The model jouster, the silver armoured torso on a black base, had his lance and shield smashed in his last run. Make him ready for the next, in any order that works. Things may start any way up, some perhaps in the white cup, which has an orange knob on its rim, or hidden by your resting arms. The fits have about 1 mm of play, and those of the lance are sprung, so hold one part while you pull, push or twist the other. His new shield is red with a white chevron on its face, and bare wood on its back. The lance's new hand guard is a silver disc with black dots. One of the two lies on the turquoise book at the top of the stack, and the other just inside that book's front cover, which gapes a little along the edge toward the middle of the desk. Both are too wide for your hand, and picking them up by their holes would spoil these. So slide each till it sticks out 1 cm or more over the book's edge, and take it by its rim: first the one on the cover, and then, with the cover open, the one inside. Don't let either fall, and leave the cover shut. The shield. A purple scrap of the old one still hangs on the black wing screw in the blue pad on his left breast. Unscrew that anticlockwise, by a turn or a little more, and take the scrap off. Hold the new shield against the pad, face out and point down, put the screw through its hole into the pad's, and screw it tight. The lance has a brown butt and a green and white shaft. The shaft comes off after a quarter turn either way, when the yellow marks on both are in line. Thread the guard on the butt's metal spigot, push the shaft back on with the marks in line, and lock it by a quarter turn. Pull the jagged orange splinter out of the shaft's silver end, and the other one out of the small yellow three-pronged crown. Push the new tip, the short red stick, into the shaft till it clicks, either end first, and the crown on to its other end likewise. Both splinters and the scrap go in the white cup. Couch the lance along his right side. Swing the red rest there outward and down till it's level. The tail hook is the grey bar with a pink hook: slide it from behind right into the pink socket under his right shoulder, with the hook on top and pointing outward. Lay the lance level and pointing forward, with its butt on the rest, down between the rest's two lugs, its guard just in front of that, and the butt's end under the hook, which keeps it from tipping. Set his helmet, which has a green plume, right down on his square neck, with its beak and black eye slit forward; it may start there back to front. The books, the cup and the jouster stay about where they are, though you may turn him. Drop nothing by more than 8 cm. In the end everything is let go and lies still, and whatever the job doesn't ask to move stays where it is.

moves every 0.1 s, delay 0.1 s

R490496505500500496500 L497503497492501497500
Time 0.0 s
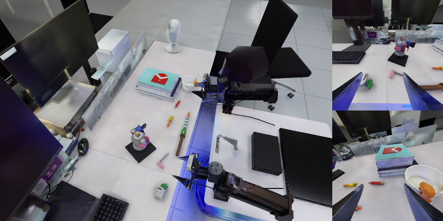C551 R543729479405522523528520594088 L508719338405514529529499596088

R479492510501500493500 L495505494484503494500
R463480517502499491500 L493506491476506492500
R452473521502498489500 L492507490471508490500
R446475525501498485500 L491509489469510488500
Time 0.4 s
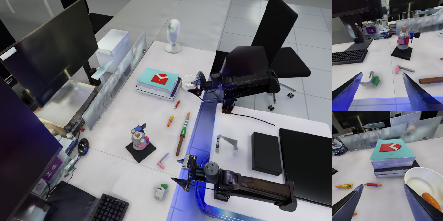C551 R534728484410537524531516594088 L506721335408529527533515593088

R445480525501497483500 L491510488468511487500
R447489526499497480480 L491510488470514486500
R448493526498498479480 L491511487471516485500
R450497525496498478472 L491511487474518484500
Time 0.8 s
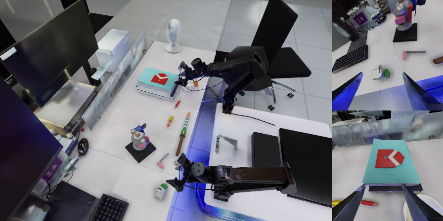C551 R515721493418554522532510594080 L503724331418552523547538580088

R451498525495498478482 L491512487475519483500
R453501525494498478490 L491512486478522482500
R454503524493498479500 L492512485481523480500
R461506520492498481500 L492513485485526480488
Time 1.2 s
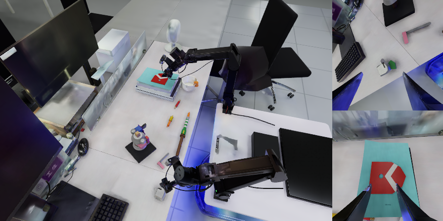C551 R491719505437576516532507594053 L497729325441578519575544549088

R468507517492498482500 L493513486488527479488
R478506512493499486500 L494513486493529479481
R485506509494499488500 L494513485497530479487
R491504505496499492500 L495513485503530480493
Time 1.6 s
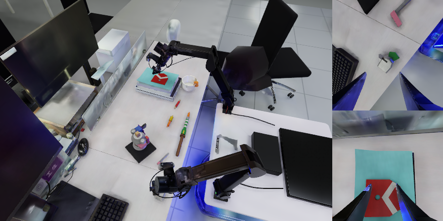C551 R476721512452587509532508594053 L492734318470593522595527517069

R496504503497499494500 L495513486508530481500
R500502501498499496500 L496511488513529483500
R503500500498500497500 L497510489516527485500
R504500499 L500506492516522489500
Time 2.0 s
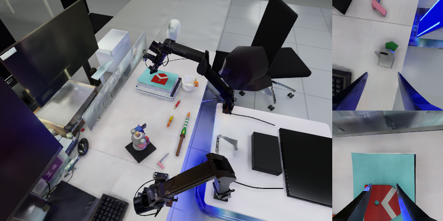C551 R473722513457590506532509594053 L487739311501594535598505484065

R503499499 L502504495515517491500
R502499499 L503500499512512494500
R502499499 L503499501510508495500
R502499499 L504497503506504496500
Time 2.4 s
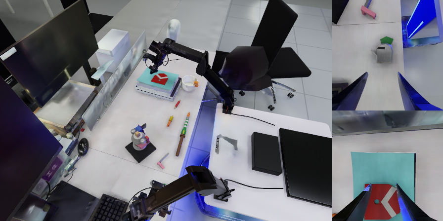C551 R474722513458591506532509594053 L485742307516587546594501465065

L505496504504501497500
L506496504503500498500
L505496503503500498500
L505496503503500498500
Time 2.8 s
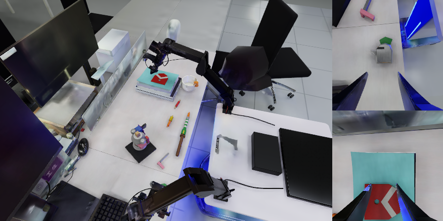C551 R474722513458591506532509594053 L485742307518586547593501462065

L505496503503499498500
L504496504502499498500
L504497504502499498500
L504497504502499498500
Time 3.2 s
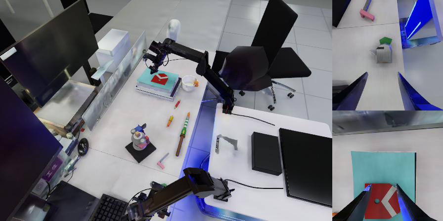C551 R474722513459591505532509594053 L485742307518586548593501462065

L504497504502500498500
L504497504502500498500
L505497504502500498500
L505497503502499498500
L504497503502499498500
L504496503502499498500
L504496503502499498500
L504496503502500498500
L504496503
L505496503502499498500
L505497503502499498500
L505497503502499498500
L504497503502499498500
L504496503502499498500
L504496503502500498500
L504496503502500498500
L505497503502499498500
L505497503502499497500
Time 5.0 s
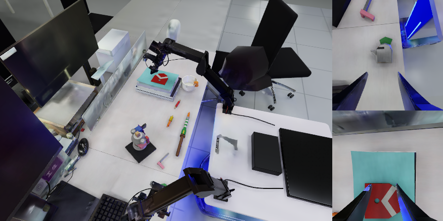C551 R474722513459591505532510594053 L485742307518586548593501462065

L505497503502499498500
L505496503502499498500
L505497503502499498500
L504496503502500498500
L504496503502500498500
R498509504500502500500 L508504508503498497500
R496517507500504500500 L512511513503497497500
R494518508501504500500 L511514515503497497500
R493514508501504501500 L508511514502497499500
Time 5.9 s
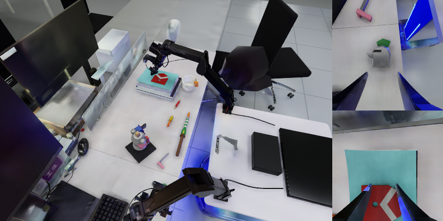C551 R474726514460592505534510593053 L487746309520585549593499463065

R494511506501503501500 L507511512502497499500
R497513504 L506510512
R498513503 L504507510
R498510503 L504504508
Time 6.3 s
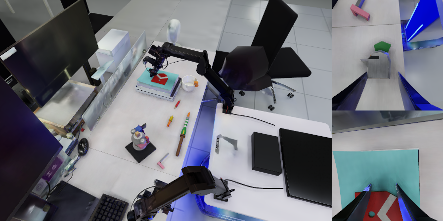C551 R473730515460592506536510593053 L489751313519585549594499465065

R500505499 L504500506
R503505494501501500500 L503497505
R506505490500500498500 L503495504502499499460
R509504488500500497500 L503496504502499499460
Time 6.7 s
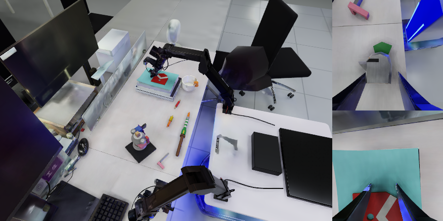C551 R474732515458591507537510592052 L489753314519585549594500465065

R510504486499500497500 L503496503502499498460
R510505485499500497500 L504496503502499498460
R509505486499500497500 L504496503502499498460
R509504486500500497500 L504496504502499498460
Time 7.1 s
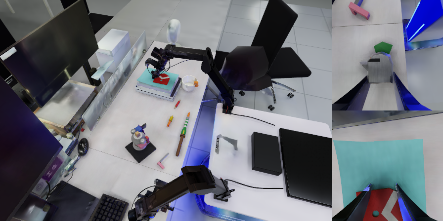C551 R477732511460592506537510592052 L489753314518585549594500465045

R509504486499500497500 L504496504502499498490
R510505485499500497500 L504496503502500498490
R510505485499500497500 L504494503
R509504485499500497500 L504493504502499498490
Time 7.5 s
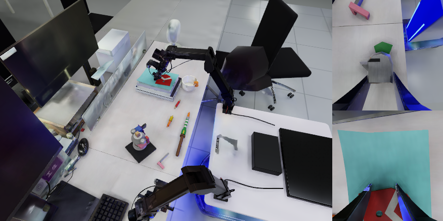C551 R480731507462592506538510592052 L489753314518585549594500465045

R509505485499500497500 L505493504502499498490
R510505485499500496500 L505494504502499497490
R510505485499500496500 L505494504502500497490
R511505485499500496500 L505494504502500497490
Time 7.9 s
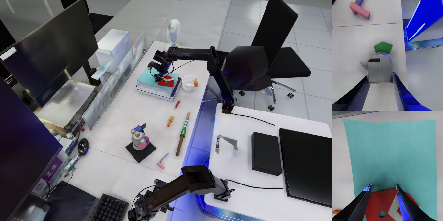C551 R484731501463593505538509592052 L489753314518585549594500465045

R511505485499500496500 L506495504502500498490
R511505485499500497500 L506496503502499497490
R511505485499500497500 L506496503502499497490
R510505486499500496500 L505495503502499498490
